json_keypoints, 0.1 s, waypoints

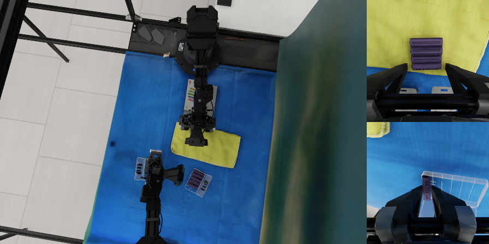R -122 -52 25, -22 31 -93, -1 -95 -32, 13. L 46 121 26, 1 -18 -98, -100 -7 1, 65. Camera 25 -94 1302, -3 18 -98, 99 16 0
{"right": {"points": [-95.6, -89.0, 135.6, -121.5, -36.2, 29.7, -121.8, -67.1, 19.4]}, "left": {"points": [45.4, 142.8, 143.7, 3.8, 118.0, 25.9, 88.7, 124.2, 25.4]}}

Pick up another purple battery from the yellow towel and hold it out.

{"right": {"points": [-95.8, -88.6, 136.3, -121.9, -39.6, 29.2, -122.1, -63.5, 21.2]}, "left": {"points": [45.3, 142.9, 144.7, 2.9, 117.6, 27.1, 89.4, 123.7, 26.6]}}
